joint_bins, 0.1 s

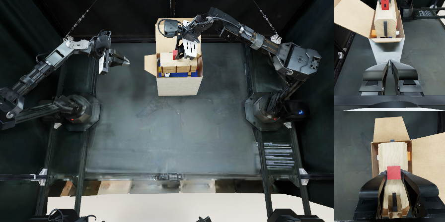R joints -26 7 -18 14 76 -26, 157 -13 291, -3 47 -88, 100 2 -3, 24. L joints 58 -36 45 -59 56 81, 143 197 254, 1 -86 -51, -100 0 -1, 0. Camera -315 26 1022, 30 0 -95, 0 -100 0

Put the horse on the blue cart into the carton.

128 127 132 129 125 128 0 128 128 128 128 128 128 0
